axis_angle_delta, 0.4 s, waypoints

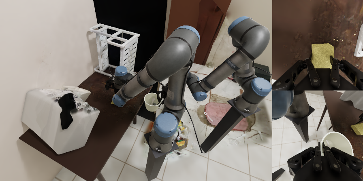R 232 248 49, -14 57 -81, 83 51 21, 9. L 403 506 29, 10 12 -99, 78 -62 0, 61. Camera -300 661 905, 62 -27 -73, -39 -92 1

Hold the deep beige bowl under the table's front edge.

right position: 1.9 1.9 3.7; rotation: 0.95 -0.26 0.19 0.2; gripper: 0.0
left position: 0.1 0.2 0.0; rotation: -0.96 -0.28 0.07 0.1; gripper: 2.2
